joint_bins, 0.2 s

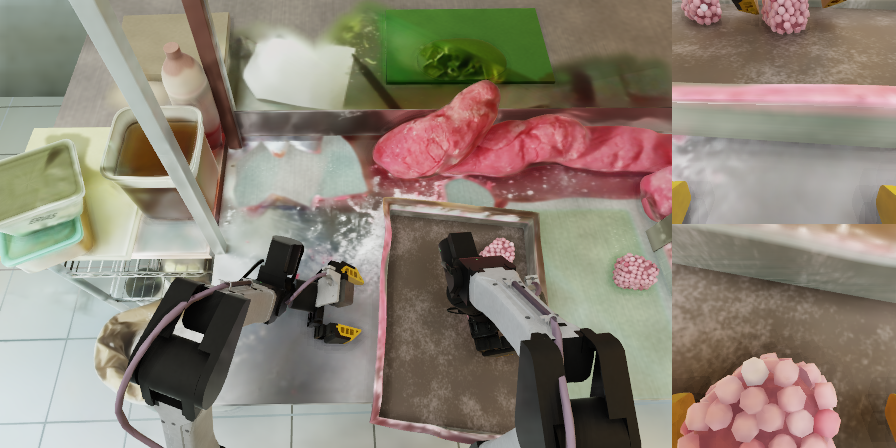R joints 4 99 53 -49 35 93, 265 -302 33, -2 -57 -82, -100 -4 6, 94. L joints -19 117 49 10 66 54, 294 -30 25, -9 -93 -36, -100 9 2, 93. Camera 58 7 851, 45 0 -89, -1 -100 -1

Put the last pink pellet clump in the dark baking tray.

120 121 150 105 128 120 255 128 128 128 128 128 128 254
